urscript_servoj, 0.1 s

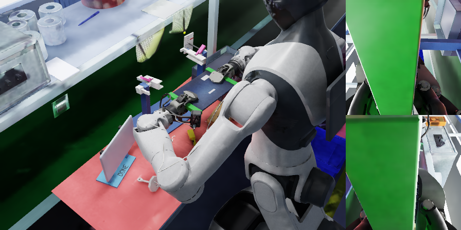R joints -64 -37 48 -111 -131 2 -49, 305 -18 285, -1 100 0, 1 0 100, 15. L joints 72 -32 -57 -101 124 15 65, 306 114 286, -4 -100 4, 0 -4 -100, 11. Camera -311 890 1140, 49 -52 -69, -73 -69 0
servoj([-1.1210, -0.6437, 0.8300, -1.9305, -2.2891, 0.0388, -0.8508]) # right
rq_move(223) # right
servoj([1.2603, -0.5656, -0.9946, -1.7684, 2.1573, 0.2673, 1.1394]) # left
rq_move(233) # left

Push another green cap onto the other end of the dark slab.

servoj([-1.1180, -0.6499, 0.8284, -1.9308, -2.2916, 0.0342, -0.8473]) # right
rq_move(232) # right
rq_move(212) # left
